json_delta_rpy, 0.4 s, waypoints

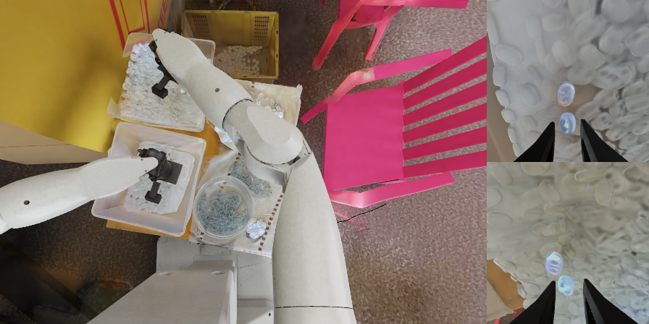R 714 71 76, -1 0 -100, 57 82 -1, 24. L 404 119 27, 0 0 -100, 33 94 0, 22. Camera 277 -122 959, 17 -1 -99, -3 -100 0

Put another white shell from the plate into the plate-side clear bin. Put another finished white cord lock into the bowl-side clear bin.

{"right": {"position": {"x": 0.5, "y": -0.7, "z": 7.8}, "rotation": {"roll": 0.3, "pitch": -0.2, "yaw": 0.1}, "grip": 0.30}, "left": {"position": {"x": 0.4, "y": 0.5, "z": 10.4}, "rotation": {"roll": -0.2, "pitch": -0.3, "yaw": -0.3}}}
